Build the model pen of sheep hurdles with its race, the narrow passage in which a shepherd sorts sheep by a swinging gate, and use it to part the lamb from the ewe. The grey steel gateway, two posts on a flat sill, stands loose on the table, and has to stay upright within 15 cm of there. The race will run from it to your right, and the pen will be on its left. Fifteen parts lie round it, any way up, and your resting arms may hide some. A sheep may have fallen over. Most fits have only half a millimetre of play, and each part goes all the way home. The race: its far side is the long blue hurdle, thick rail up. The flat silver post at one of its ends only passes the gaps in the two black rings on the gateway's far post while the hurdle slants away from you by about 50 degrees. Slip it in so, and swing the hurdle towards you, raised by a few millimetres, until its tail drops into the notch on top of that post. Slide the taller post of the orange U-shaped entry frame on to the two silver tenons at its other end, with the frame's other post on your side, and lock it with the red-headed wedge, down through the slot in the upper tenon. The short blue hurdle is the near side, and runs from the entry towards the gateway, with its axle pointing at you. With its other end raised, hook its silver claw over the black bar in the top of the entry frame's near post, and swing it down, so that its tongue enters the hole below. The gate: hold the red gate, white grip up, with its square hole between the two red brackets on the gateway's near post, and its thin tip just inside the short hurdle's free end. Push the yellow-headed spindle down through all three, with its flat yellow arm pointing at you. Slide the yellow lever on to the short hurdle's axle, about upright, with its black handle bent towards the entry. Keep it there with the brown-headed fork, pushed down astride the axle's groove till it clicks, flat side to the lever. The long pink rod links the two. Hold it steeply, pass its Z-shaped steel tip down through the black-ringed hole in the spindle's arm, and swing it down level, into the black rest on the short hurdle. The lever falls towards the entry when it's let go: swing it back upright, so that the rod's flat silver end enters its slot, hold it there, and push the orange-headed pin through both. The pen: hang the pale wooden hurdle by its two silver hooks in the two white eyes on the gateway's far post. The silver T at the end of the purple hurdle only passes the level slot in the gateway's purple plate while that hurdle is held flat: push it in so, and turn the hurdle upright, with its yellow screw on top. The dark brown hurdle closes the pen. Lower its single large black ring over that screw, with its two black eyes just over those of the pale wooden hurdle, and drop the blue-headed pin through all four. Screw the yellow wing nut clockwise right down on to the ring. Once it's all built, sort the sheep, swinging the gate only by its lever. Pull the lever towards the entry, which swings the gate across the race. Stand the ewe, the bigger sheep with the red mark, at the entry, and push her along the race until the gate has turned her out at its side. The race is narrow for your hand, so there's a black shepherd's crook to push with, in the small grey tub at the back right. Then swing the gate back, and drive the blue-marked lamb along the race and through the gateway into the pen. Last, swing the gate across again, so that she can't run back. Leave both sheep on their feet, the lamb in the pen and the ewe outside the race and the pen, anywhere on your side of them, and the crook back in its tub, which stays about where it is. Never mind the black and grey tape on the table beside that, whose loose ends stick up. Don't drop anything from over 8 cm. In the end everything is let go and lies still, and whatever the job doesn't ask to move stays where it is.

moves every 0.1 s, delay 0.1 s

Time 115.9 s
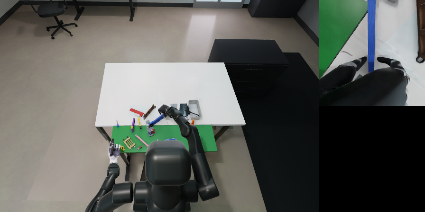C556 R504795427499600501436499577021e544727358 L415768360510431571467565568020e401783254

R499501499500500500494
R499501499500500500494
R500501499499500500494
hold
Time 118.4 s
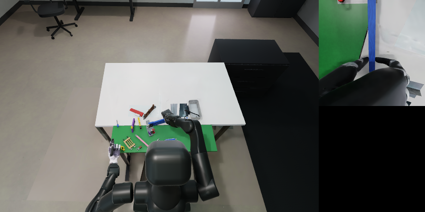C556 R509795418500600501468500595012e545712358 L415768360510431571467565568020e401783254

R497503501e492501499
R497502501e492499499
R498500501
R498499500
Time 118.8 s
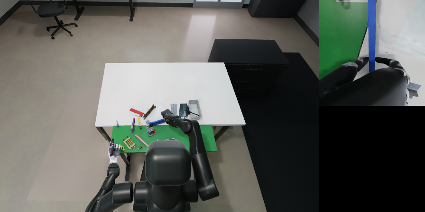C556 R509796419501600501466499594012e543712358 L415768360510431571467565568020e401783254

R498499500
R498499500
R498499500
R498499500
R498499500
hold
R499500500500500500520
R499500500500500500520
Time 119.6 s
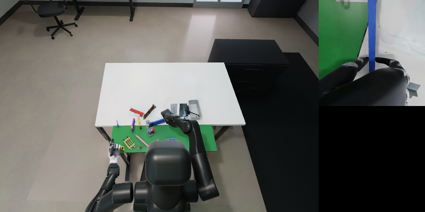C556 R509796419501600501466499594012e543712357 L415768360510431571467565568020e401783254

R499500500500500500511
R502499501
R503499501
R502499501
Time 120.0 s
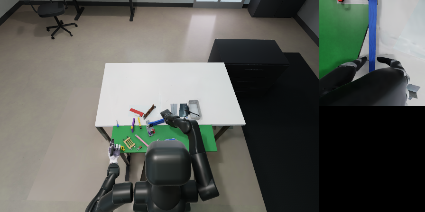C556 R508796418501600501465499594020e542711357 L415768360510431571467565568020e401783254

hold
R501491500
R502482500
R501475502
R501473504
R500482503
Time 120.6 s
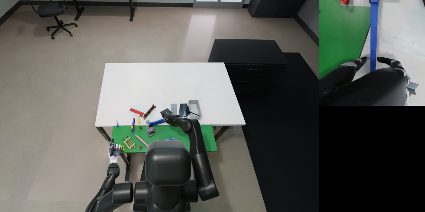C556 R508792417501600500464500593020e543708357 L415768360510431571467565568020e401783254

R501491502
R501498500
hold
hold
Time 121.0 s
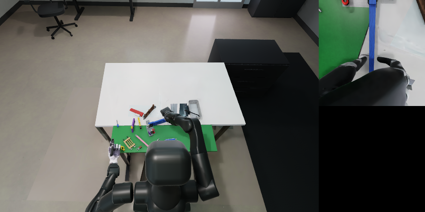C556 R508788418501600501464499593020e544705357 L415768360510431571467565568020e401783254

hold
R510499498500503502507
R519499496500505503507
R531501493500506504500
R536502490499507505500
R533502490499507505500
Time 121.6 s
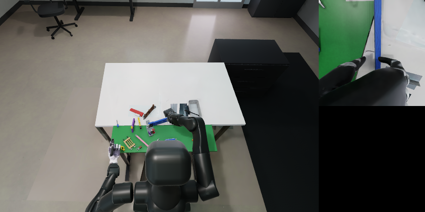C556 R515788416496600501470498595025e550703357 L415768360510431571467565568020e401783254

R534501491499507505500e525490498
R536501490499507506500e526490497
R540502488499507505500
R529500493500505503500
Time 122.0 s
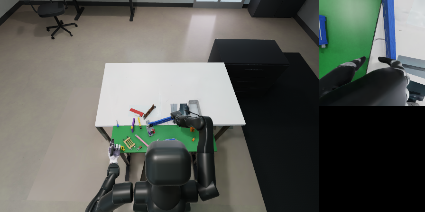C556 R527789411489599500479498598025e560700357 L415768360510431571467565568020e401783254

R529501493499505504500
R531502490499506506500
R537503487499507506500
R531504491499506504500
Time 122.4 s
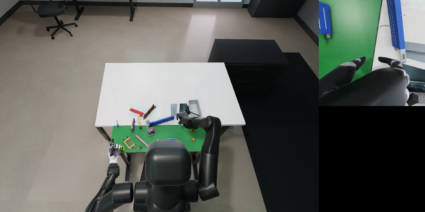C556 R538788409483598501486497599025e571698355 L415768360510431571467565568020e401783254

R531504490499506504500
R533503489500506505500
R538503486499507506500
R530503491499506504500
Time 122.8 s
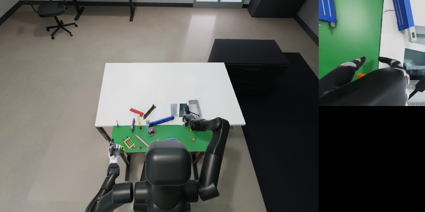C556 R548789406477597501493497600025e580697352 L415768360510431571467565568020e401783254

R529503492499505504500
R530503490500505505500
R531503489500506505500
R527504491499505503500e527507487
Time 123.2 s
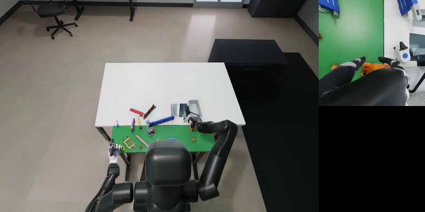C556 R560789402470595503502498600025e591698348 L415768360510431571467565568020e401783254

R520503493499503502500e523507488
R517503493499503502500
R516504493499503502500
R513503494
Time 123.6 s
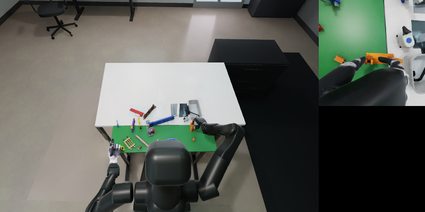C556 R568790400467594504507499600025e599699344 L415768360510431571467565568020e401783254

R510503495499501501500
R504505497
R500508499500500501500e505509499
R497509500e503511501
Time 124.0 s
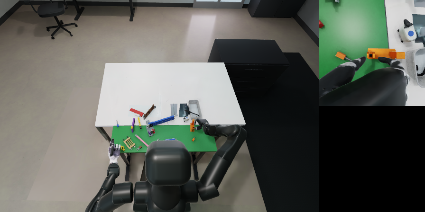C556 R570790399466594504509499600025e602700343 L415768360510431571467565568020e401783254

R498510500
R501508500
R500504500
hold
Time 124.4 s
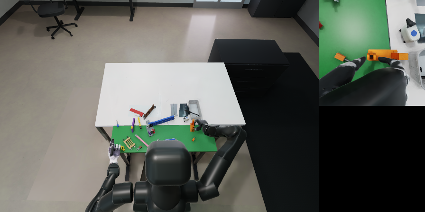C556 R570793399465593503509500600025e602703343 L415768360510431571467565568020e401783254

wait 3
R500504500
R500507500
R499508499
R498508499
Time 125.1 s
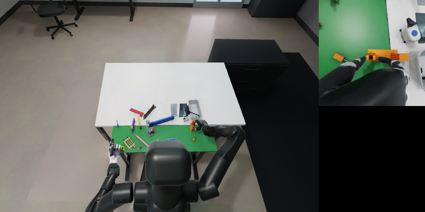C556 R570794399465594504509500600025e602704343 L415768360510431571467565568020e401783254

R498508499
R499507500500501500500
R498508499
R498508499
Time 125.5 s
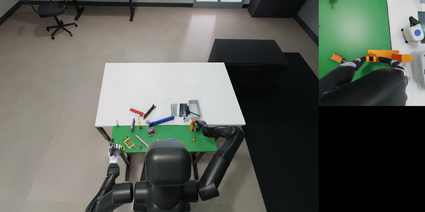C556 R570796399465594504509499600025e602706344 L415768360510431571467565568021e401783254

R499508499
R500508499
R499508499
R498507499
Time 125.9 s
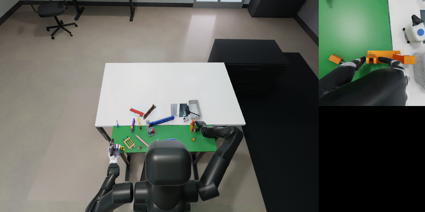C556 R569799399466594504509499600025e601708345 L415768360510431571467565568021e401783254

R499505499500500501472
R499502500500500501472
R500501500500500500488
R500501500500501500488
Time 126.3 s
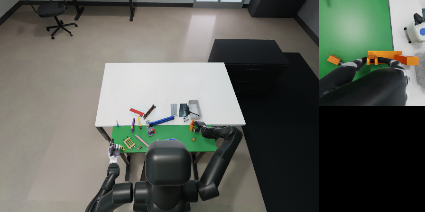C556 R569801399466594504509499600018e601709345 L415768360510431571467565568021e401783254

R500501499500500500488
hold
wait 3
R502492500499501500490
R503483499
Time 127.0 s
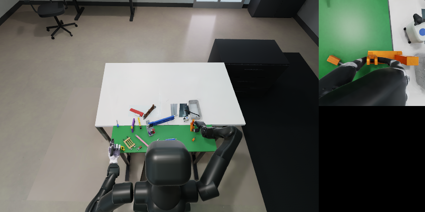C556 R569801399466594504510499600018e601708345 L415768360510431571467565568021e401783254

R496467504500496502490
R492453513503491503490
R483448525506483505490
R476450532506478505490
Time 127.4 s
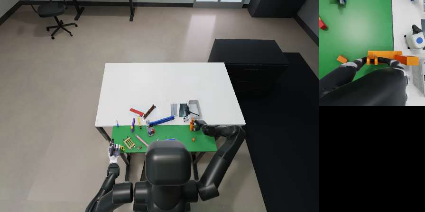C556 R567794397464593499504503600018e602703343 L415768360510431571467565568021e401783254

R472476536505478502490
R469499539504480498490e478527521
R470525530501485496490e475540523
R476543519498492497490
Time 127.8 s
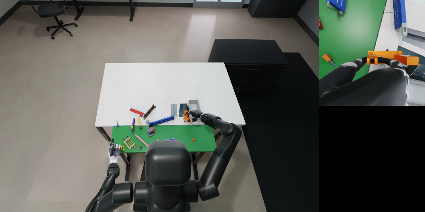C556 R558782411463593494474496596018e597702346 L415768360510431571467565568021e401783254

R483546508497495497490
R484541504498496497490
R489542490496498496490
R491542480493498496490
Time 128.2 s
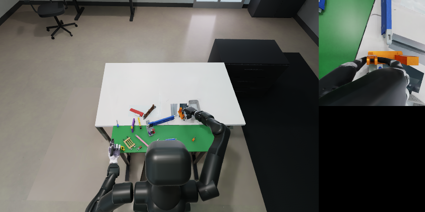C556 R549789422463593496467491594018e588715353 L415768360510431571467565568021e401783254

R494521488496499499490e501514500
R502512494498500498490e504509498
R502502499
R502502500
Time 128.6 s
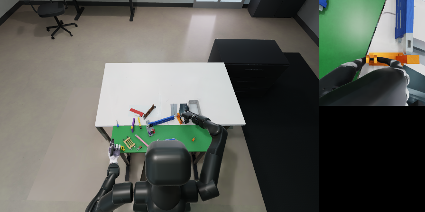C556 R546800416467594489465499594018e586721353 L415768360510431571467565568021e401783254

R502502499
R502501499
R502501500
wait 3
R500501498497501502490
R500501497495501504490
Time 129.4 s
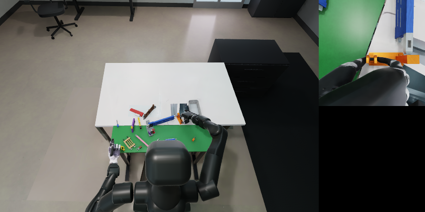C556 R546800416467594489465498594018e587721353 L415768360510431571467565568021e401783254

R500501497494501505490
R499501497494500505490
R499501498496500504490
R498500499e503506498
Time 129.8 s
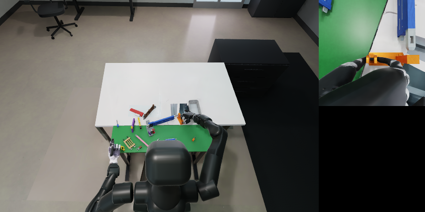C556 R548801415462591483466504594018e587723353 L415768360510431571467565568021e401783254

R498500499
R498500499
R498500499
R497499500
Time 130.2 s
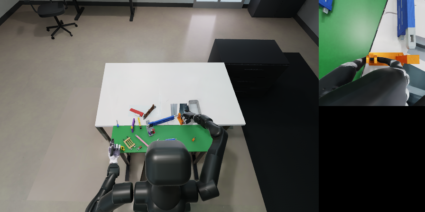C556 R548801415461590483466504594018e588725352 L415768360510431571467565568021e401783254

R497499500
R497499500
R498499500
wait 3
R498499500501499500490
R496498500
R496498500
R498498501
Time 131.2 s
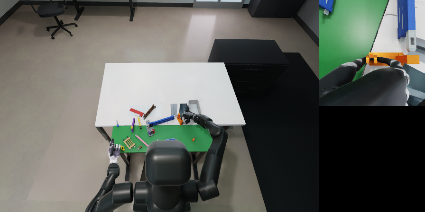C556 R547801415461590482466504594018e588725353 L415768360510431571467565568021e401783254

R500498502
R500498502
R500498502
R500498502
R500498502
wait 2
R501500500
hold
R500500500
R499500500
R498499501
R497499501
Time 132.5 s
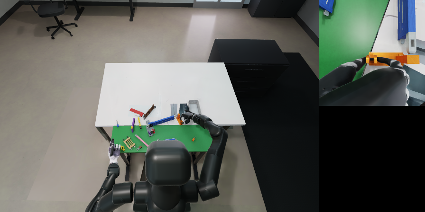C556 R546801414461590482465504594018e588725353 L415768360510431571467565568021e401783254

R497499500e504504498
R496500499e505504498
R495498499
R498500498
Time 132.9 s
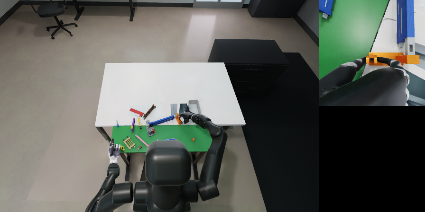C556 R544801414462591482464504593018e588725353 L415768360510431571467565568021e401783254

R499499499
R498499499
hold
hold
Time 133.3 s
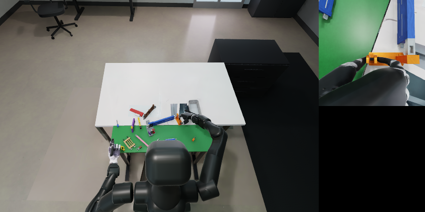C556 R544801414461590482465504594018e588725352 L415768360510431571467565568021e401783254

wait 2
R497500499
R495500499
R494500498
R494500498500501501490
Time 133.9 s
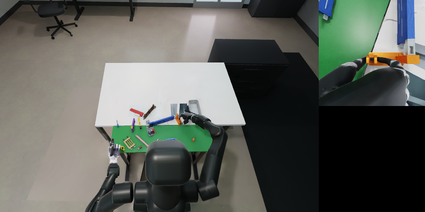C556 R543801414461590482465504594018e588725352 L415768360510431571467565568021e401783254

R494500498
R494499498
R494499498
R493500497
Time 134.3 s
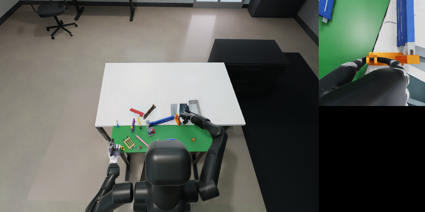C556 R542801413461590483466504594018e588725353 L415768360510431571467565568021e401783254

R495500498
R496500499
R497500500
R498500500
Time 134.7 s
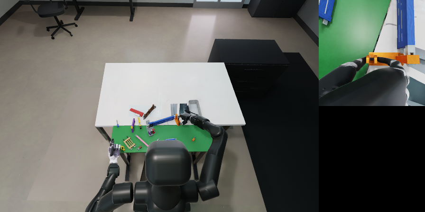C556 R541801413461590483466503594018e588725353 L415768360510431571467565568021e401783254

hold
R498499500
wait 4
R499500499
R498500499
R497500499
R497500499
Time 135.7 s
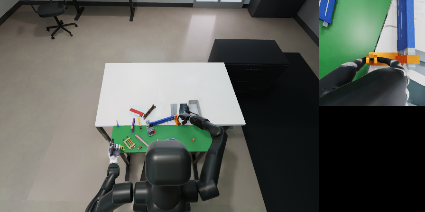C556 R540801412460590482466504594018e588724353 L415768360510431571467565568021e401783254

R496500498
R496500498
R496500498
R497500499
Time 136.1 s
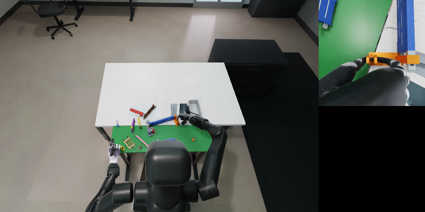C556 R539801412460590482466504594018e588724353 L415768360510431571467565568021e401783254

R497500499
R497500499
R497500499
R497500499
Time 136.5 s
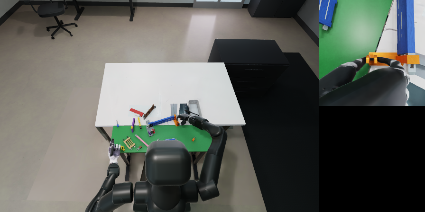C556 R538801411460590482466504594018e587724353 L415768360510431571467565568021e401783254

R497500499
R497500499
R498500499
hold
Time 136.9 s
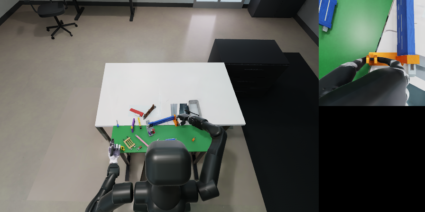C556 R537801411460590482466504594018e587724353 L415768360510431571467565568021e401783254

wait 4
R501500499
R504501499500500499490
R504501500
R503500500
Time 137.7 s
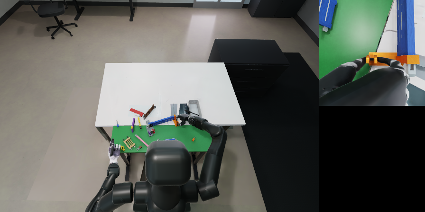C556 R537801411461590482466504594018e587724353 L415768360510431571467565568021e401783254

R502500501
R502500501
R502500501
R502500501
R502500501
hold
R501500500500500499520
R501500500500500500520
R501499501500500500513
hold
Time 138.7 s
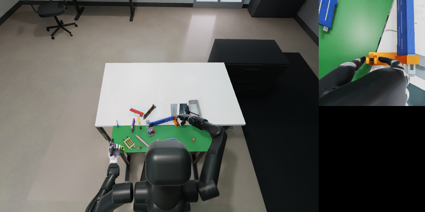C556 R537801411461590483466504594026e587723353 L415768360510431571467565568021e401783254

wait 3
R501493500
R503484501
R503478503
R506476505
